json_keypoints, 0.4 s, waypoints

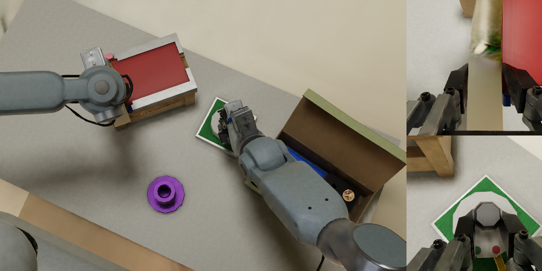R 497 -82 98, 39 42 -82, 72 -69 -1, 24. L 418 188 159, 21 19 -96, 69 -72 1, 37. Camera 140 -180 1380, 22 10 -97, 41 -91 0
{"right": {"points": [449.8, -132.8, 195.6, 481.0, -67.0, 97.7, 512.9, -97.4, 97.4]}, "left": {"points": [392.7, 164.5, 274.3, 437.8, 167.4, 159.6, 398.5, 208.2, 159.1]}}

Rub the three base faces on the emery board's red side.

{"right": {"points": [449.9, -132.8, 195.7, 489.7, -75.3, 97.7, 504.2, -89.1, 97.5]}, "left": {"points": [398.7, 171.0, 268.1, 430.9, 187.5, 153.2, 417.0, 201.8, 153.1]}}
